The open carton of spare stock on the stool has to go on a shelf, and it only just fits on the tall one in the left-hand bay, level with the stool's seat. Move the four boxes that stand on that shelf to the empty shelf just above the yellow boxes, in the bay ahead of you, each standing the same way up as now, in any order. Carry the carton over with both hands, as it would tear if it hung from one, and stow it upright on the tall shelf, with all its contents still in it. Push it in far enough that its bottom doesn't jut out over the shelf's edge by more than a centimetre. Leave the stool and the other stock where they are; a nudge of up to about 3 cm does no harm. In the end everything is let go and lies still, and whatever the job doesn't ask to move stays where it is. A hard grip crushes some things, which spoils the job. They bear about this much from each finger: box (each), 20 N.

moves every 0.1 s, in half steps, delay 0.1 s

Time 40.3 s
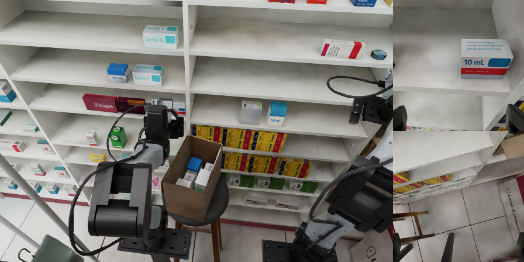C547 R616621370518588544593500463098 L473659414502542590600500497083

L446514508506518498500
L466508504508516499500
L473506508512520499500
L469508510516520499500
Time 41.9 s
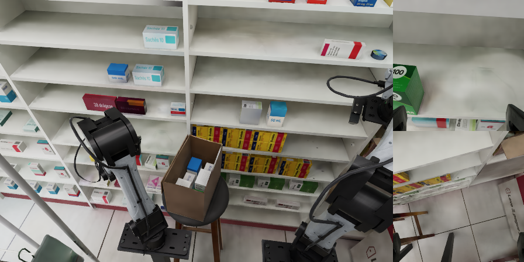C547 R616621370518588544593500463098 L434686417509537592600495492083

L443510520523516506500
L459508513518516505500
L463508513516516505500
L465508515516518505500
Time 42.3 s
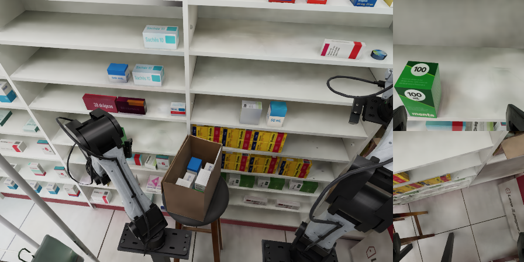C547 R616621370518588544593500463098 L423691419511531594599496490083

L459518513514516503500
L465520509512514501500
L482508505510514501500
L490502507510514503500
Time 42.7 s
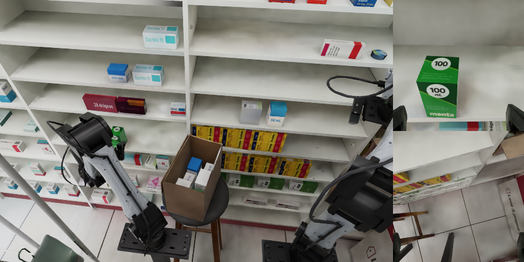C547 R616621370518588544593500463098 L415697420512528595599496488083

L492502505508512503500
L490506505506510502500
L490506503506510502500
L492504503506510502500
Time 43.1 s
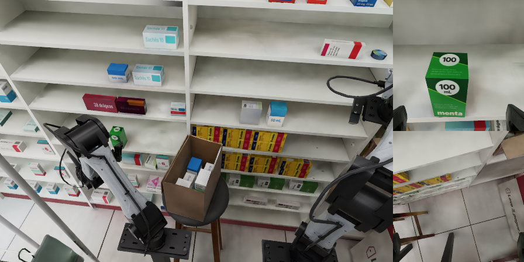C547 R616621370518588544593500463098 L413699421513526596599498487083

L494504502506510500500
L496504502504510500500
L496504502504510500500
L498500502504510500500
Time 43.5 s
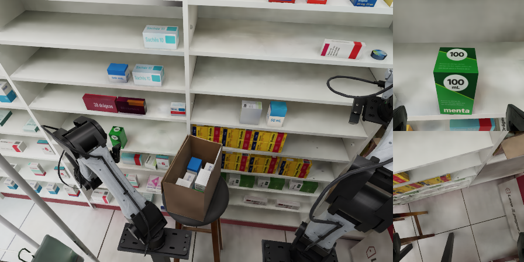C547 R616621370518588544593500463098 L410700422513526596599499487083

L504500500504510498500
L508498499502508498500
L510498499502508498500
L510496499502508498500
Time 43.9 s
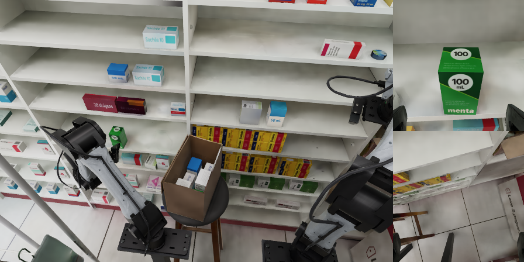C547 R616621370518588544593500463098 L410701422513525596599499486083

L510498499502508498500
L508498499502508498500
L504498500502506498500
hold
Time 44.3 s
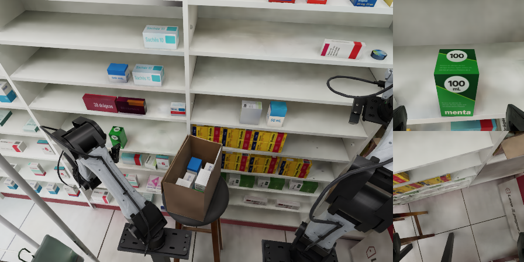C547 R616621370518588544593500463098 L410700422516524596599499484083

L502504498
L502504498
hold
hold
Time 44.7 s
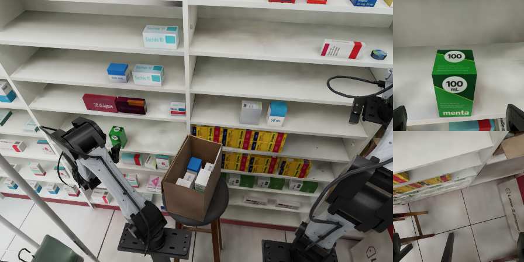C547 R616621370518588544593500463098 L411700422518524596598498482083

hold
L499510518500500500495
L499520536500502500495
L504520556500502500495
L511514563
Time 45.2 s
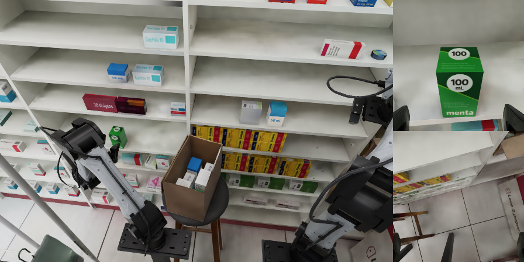C547 R616621370518588544593500463098 L409703425518523596598499482078

L514506551
L509504543498496498495
L503504538498494498495
L501504538498494498500
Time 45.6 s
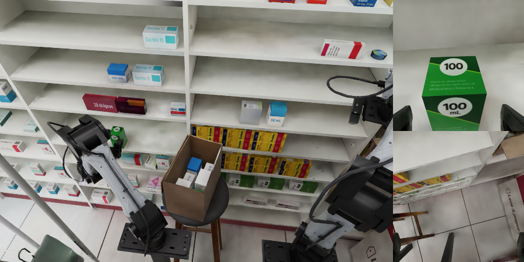C547 R616621370518588544593500463098 L412704431521523595598499479073

L500504534498494498500
L506504526
L505504518498496498495
L501504512498496498495
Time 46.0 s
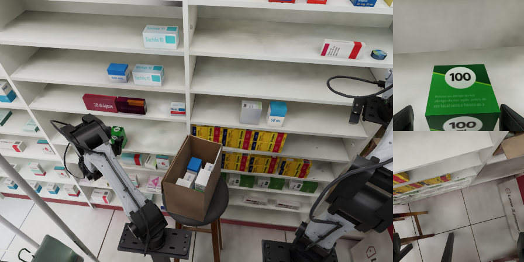C547 R616621370518588544593500463098 L412704435520523595598499480071

L501502510498496498495
L503502510498496498495
L503500508498496498495
L503500508498496500495
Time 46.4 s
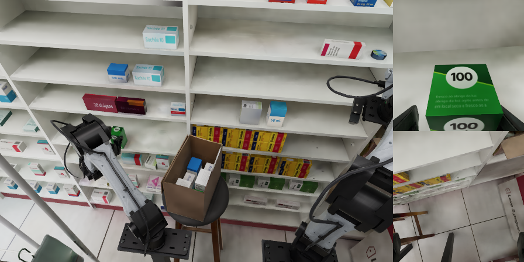C547 R616621370518588544593500463098 L412704435519524595598499481063

L500500506500498500495
L498498502500498500495
L498498500500500500495
L498498500500500500495
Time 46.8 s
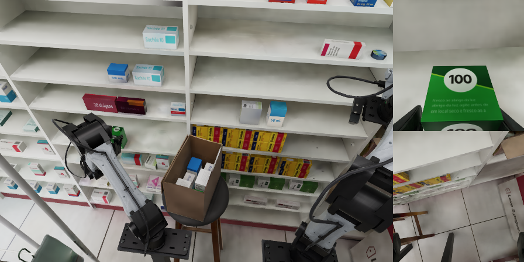C547 R616621370518588544593500463098 L412705436518524595598498482056

L498498500500500500495
L498498500500500502495
L500498500500500502495
L498498500500500502495
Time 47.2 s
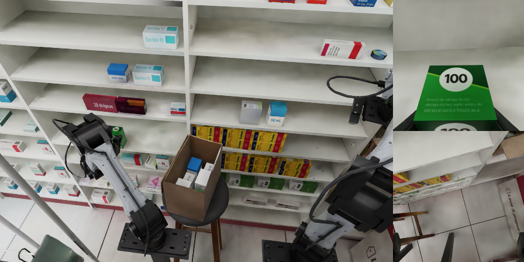C547 R616621370518588544593500463098 L412705436518525595598498482049

L498498500500500500495
L500498500500500500495
L500498500500500500495
L500498500500500500495
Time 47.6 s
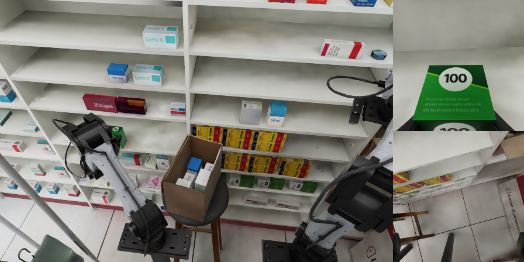C547 R616621370518588544593500463098 L412705436518525595598498482044

L500498500502500500495
L500498500500500500495
L500498500500500500508
L500486496
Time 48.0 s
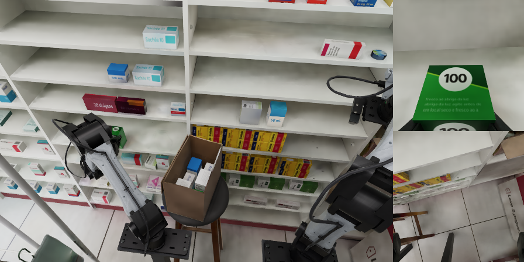C547 R616621370518588544593500463098 L412705436518525595598498482043

L499474490
L499474490
L502476494
L500476498
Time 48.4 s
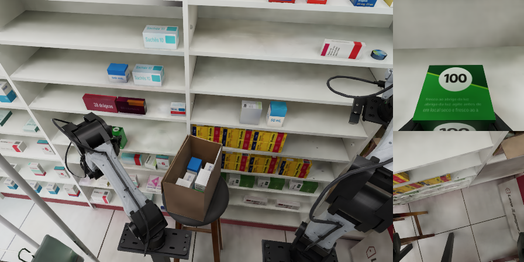C547 R616621370518588544593500463098 L413705435518526595598496482043

L498476498504502504500
L498476498504502504500
L498476498504502504500
L498478498506502506500
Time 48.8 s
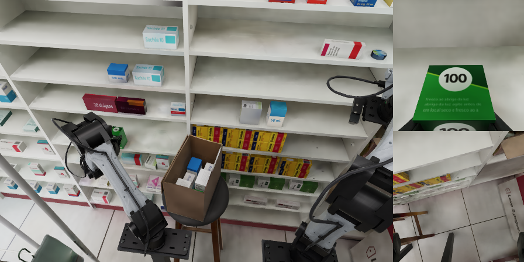C547 R616621370518588544593500463098 L413704435519527595598495482043

L498480500506502506500
L498486500506502504500
L498488500504500504500
L500490502
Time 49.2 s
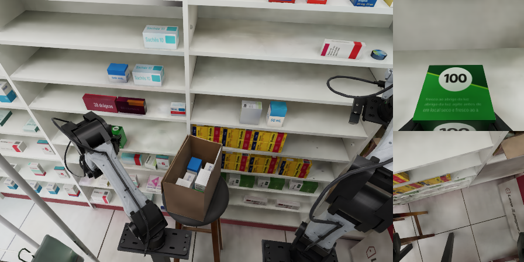C547 R616621370518588544593500463098 L413703435518526595598496482043

L500492502
L500494502
hold
hold
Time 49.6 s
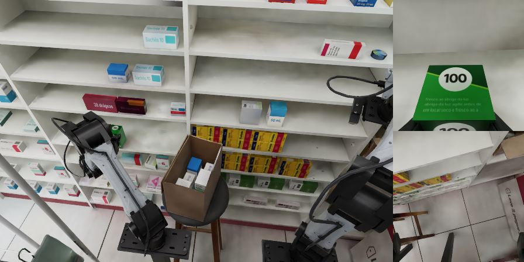C547 R616621370518588544593500463098 L412702435518525595598498482043

hold
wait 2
L502494478
L503484456496502500500
L505472433494500500500
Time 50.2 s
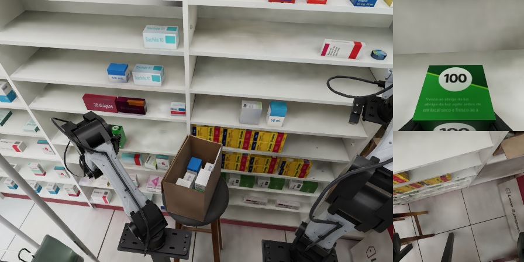C547 R616621370518588544593500463098 L414701432518525595598498482043

L505464425494500502500
L511468427492502501500
L546462439492502499500
L577450450492502495500
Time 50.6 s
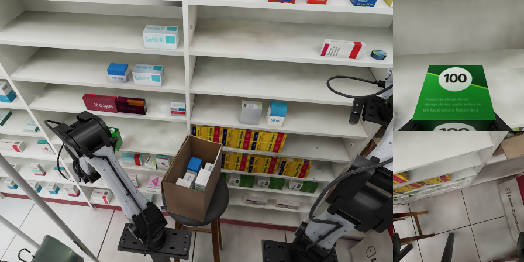C547 R616621370518588544593500463098 L414691421515526595599501484043

L604438464492500495500
L607428482494498496500
L608430492492494495500
L602436491489488491500
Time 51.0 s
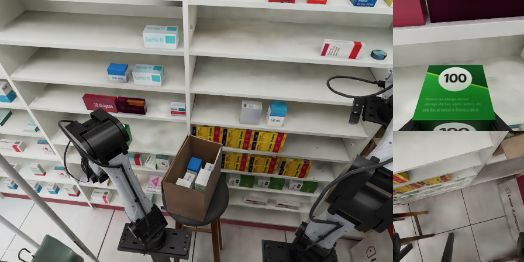C547 R616621370518588544593500463098 L430678416518525595598504481043

L593442487487484487500
L591448487485482487500
L587452488483482485500
L587458486481480485500
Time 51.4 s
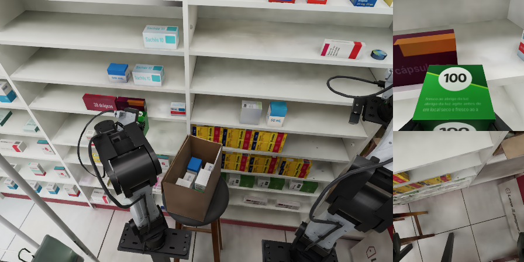C547 R616621370518588544593500463098 L452658414518521596598507480043

L585466484477478486500
L585476484475476486500
L571494489475476488500
L554498496477476492500
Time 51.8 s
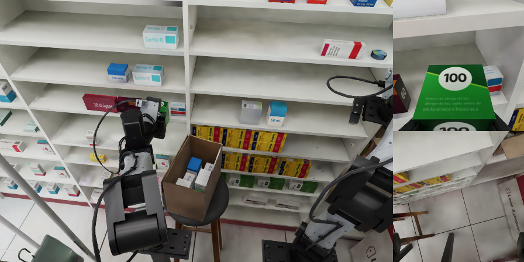C547 R616621370518588544593500463098 L473647410521521595598503478043

L542496501481474493500
L520498505486474497500
L528492504492478499500
L538490505494478498500
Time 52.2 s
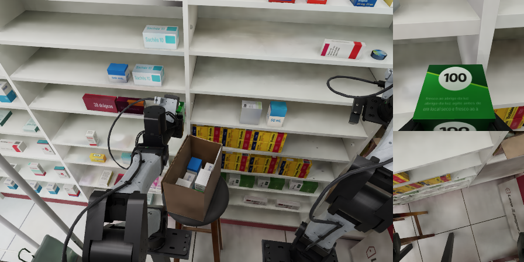C547 R616621370518588544593500463098 L483646409518527595598500481043

L554486504496480498500
L541484507498482498500
L533490510500478498500
L539498511498478500500
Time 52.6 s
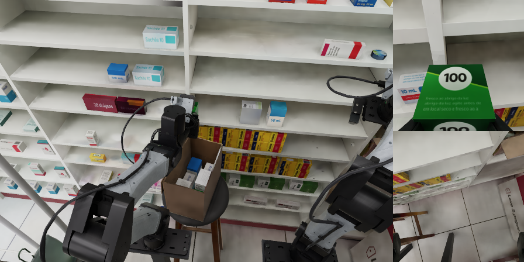C547 R616621370518588544593500463098 L494645407517528595598500482043

L561496508500482500500
L545486511504484498500
L539480513506480496500
L547476515508478495500
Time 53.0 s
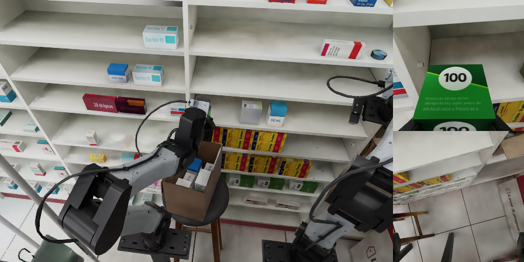C547 R616621370518588544593500463098 L504647406518530594598501481043

L567478511508482495500
L553480510508484495500
L542482527508482495500
L545484543508480495500
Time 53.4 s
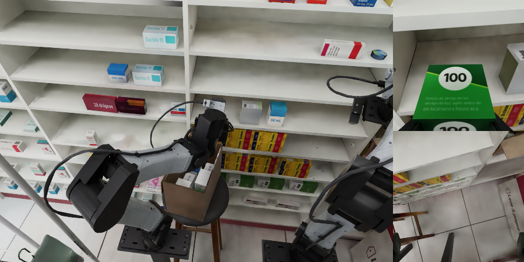C547 R616621370518588544593500463098 L516647405517530594598502481043

L550486547508482495500
L542490559508486495500
L525490566508488495500
L517490563508488495500
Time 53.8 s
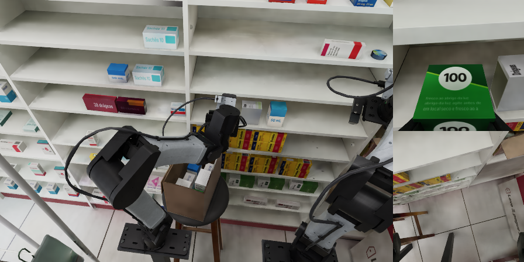C547 R616621370518588544593500463098 L524647411515528595599502484043

L508496560508490495500
L510500553506492498500
L510504549506494500500
L509504545504494500500
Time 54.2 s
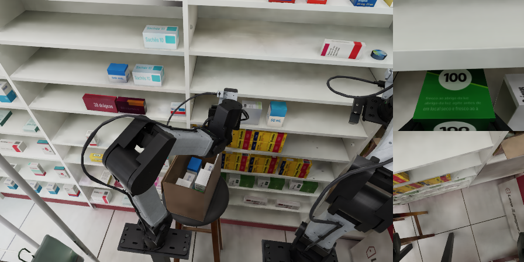C547 R616621370518588544593500463098 L525648419512526596599500487043

L506500534504496500500
L504504526504496500500
L503508520504496500500
L503516518502494500500
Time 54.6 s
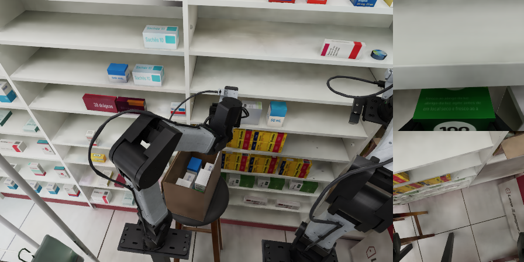C547 R616621370518588544593500463098 L526648422513525596599500487043

L501526516500494502500
L497530516500494502500
L497528514500494502500
L495524512500494502500
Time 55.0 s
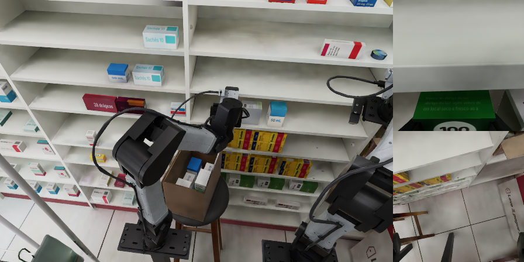C547 R616621370518588544593500463098 L527649423513524596599499487043

L495524510498494504500
L495522508498494504500
L493524509496494504500
L493524509496494504500
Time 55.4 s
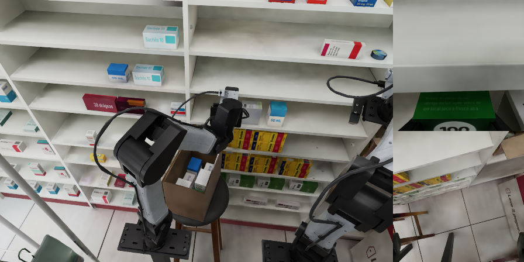C547 R616621370518588544593500463098 L527649423514523596599498486043

L493522509496494504500
L492512507498494504500
L494502504
L496496502
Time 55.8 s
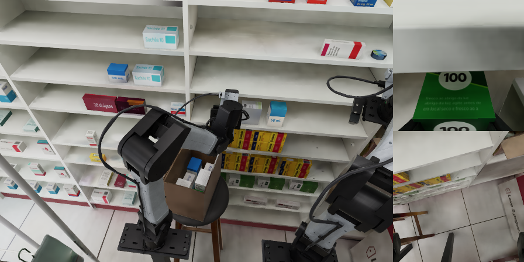C547 R616621370518588544593500463098 L527652424511525596599500488043

L498494502
L500494502
L502496502
L502496500
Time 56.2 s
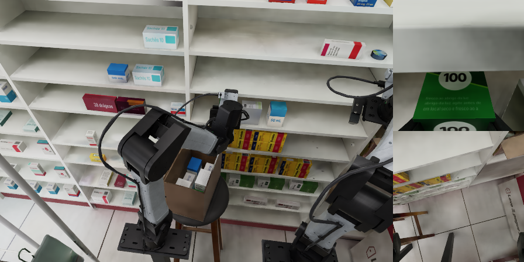C547 R616621370518588544593500463098 L526652424510525596599501490043

L504496500
L504496500
L504496500
L502496500
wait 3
L502498500500500500523
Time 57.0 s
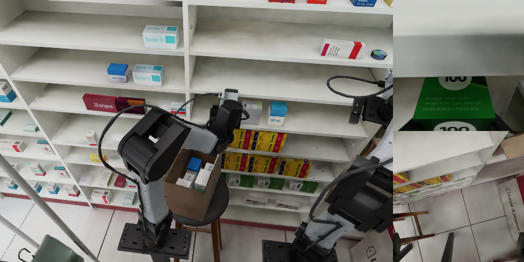C547 R616621370518588544593500463098 L526652424510525596599500490043

L502500500500500500523
L502500500500500500513
L500508496
L500510496
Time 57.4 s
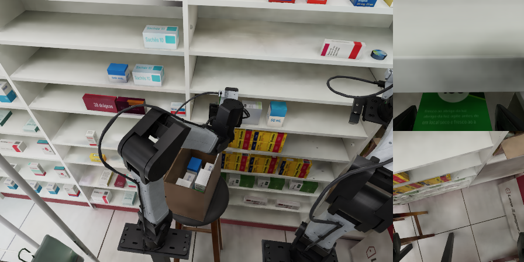C547 R616621370518588544593500463098 L526650424510523597599500490065

L498510498
L494508478
L493506458
L485502433494500502500
L484490415492500501500
L481490435492500499500
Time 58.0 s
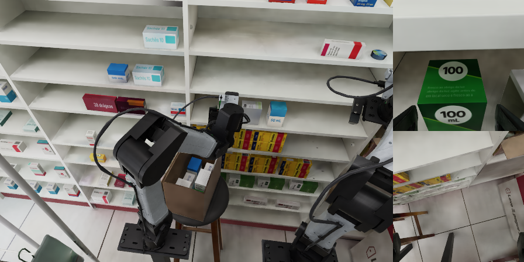C547 R616621370518588544593500463098 L526651418510524596599501489065

L453506455488498501500
L428530469482496505500
L412538472480498507500
L408534483482500503500
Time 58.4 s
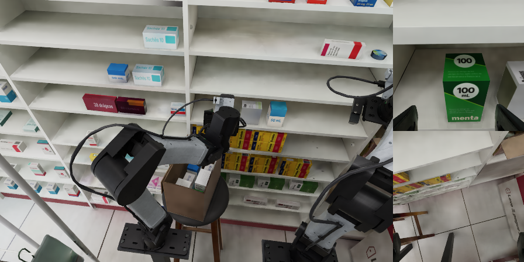C547 R616621370518588544593500463098 L519648411510526596599500490065

L413532492482504503500
L416538498482506503500
L442536496484510505500
L445536494484512503500
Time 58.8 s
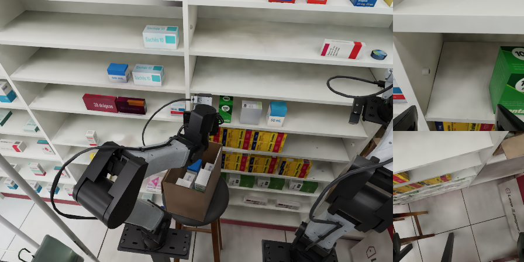C547 R616621370518588544593500463098 L503649412505530595600499495065

L443534494486512503500
L428534497486510503500
L447530494488512503500
L451530494488514503500
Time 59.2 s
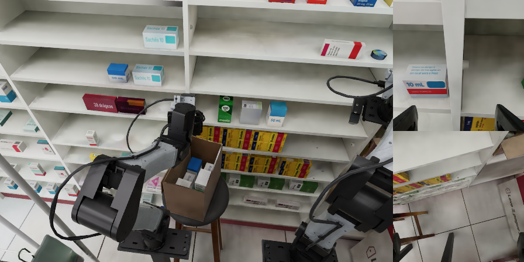C547 R616621370518588544593500463098 L490651413504534594600500496065

L449532494488516501500
L433534495488512501500
L453530493490512501500
L459534493490516499500
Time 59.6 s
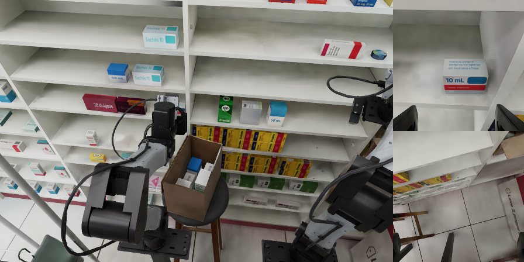C547 R616621370518588544593500463098 L476654415502537593600501497065

L456538495492516499500
L438544497492512499500
L460540497494512498500
L464534499500514498500
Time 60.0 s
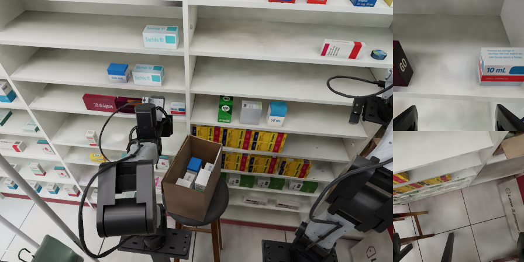C547 R616621370518588544593500463098 L466658415502540591600501497065

L458530503504514498500
L440536504504512498500
L458528503504512498500
L464524503508514497500
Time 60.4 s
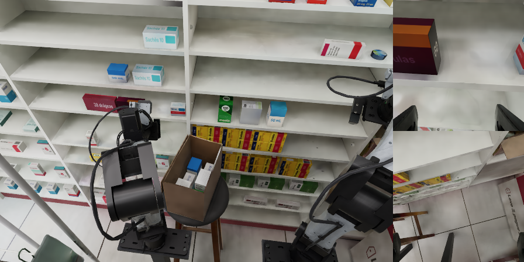C547 R616621370518588544593500463098 L454664416502542591600500498065

L460524505512514499500
L444534504512510499500
L460528501510510499500
L462520503512510499500
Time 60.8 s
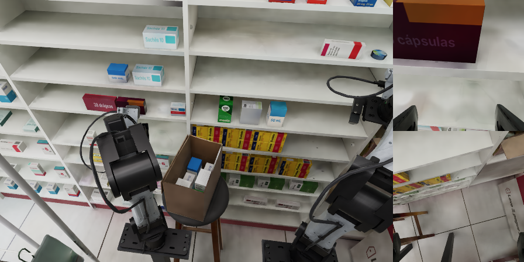C547 R616621370518588544593500463098 L444670417502541591600499498065

L456516507514512501500
L440526508512508499500
L453516509512508501500
L455506513514510503500
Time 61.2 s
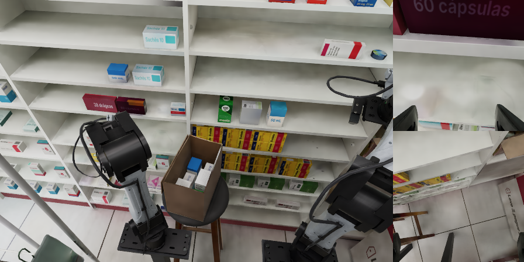C547 R616621370518588544593500463098 L433678417501539592600497500065

L449508514516510503500
L435520513514508501500
L450518506512508499500
L454516505512510501500
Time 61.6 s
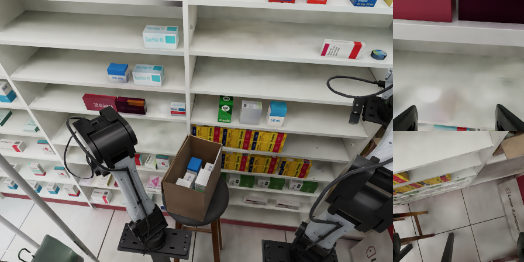C547 R616621370518588544593500463098 L422682419500535594600498501065

L453516509512510501500
L439528510512508501500
L452526503508508499500
L454526501508508497500
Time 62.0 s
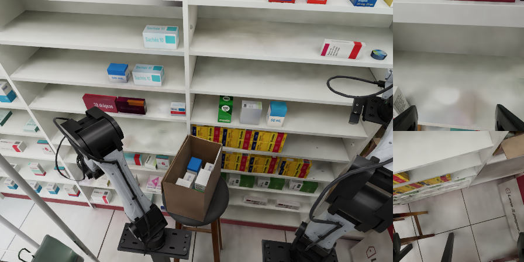C547 R616621370518588544593500463098 L411687421500531595600499501065

L452526503510508499500
L438534507510508497500
L454532501506506498500
L458534499506508496500
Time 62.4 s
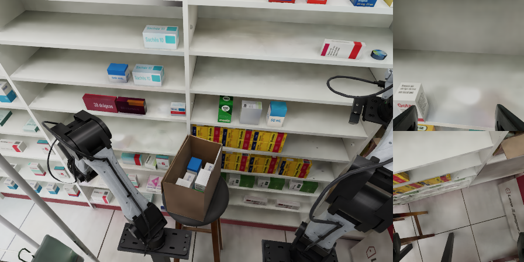C547 R616621370518588544593500463098 L401691422499528596600500501065

L460534501506508498500
L456542501506508496500
L462544497504506496500
L480530495502508496500
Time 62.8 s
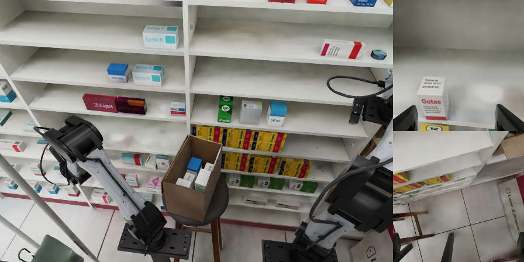C547 R616621370518588544593500463098 L391696423498525597600500502065

L488526497502508496500
L492524497502508496500
L492532495499508492500
L495534492499506492500
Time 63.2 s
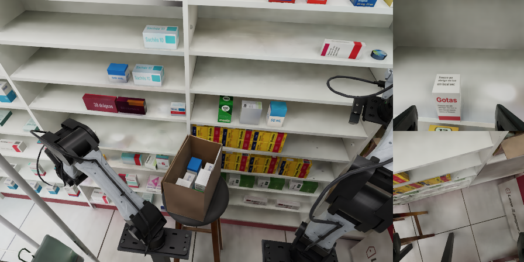C547 R616621370518588544593500463098 L387698424498524597600502501065

L497532492499506492500
L499530492499506492500
L497528492499508492500
L497528492499506492500
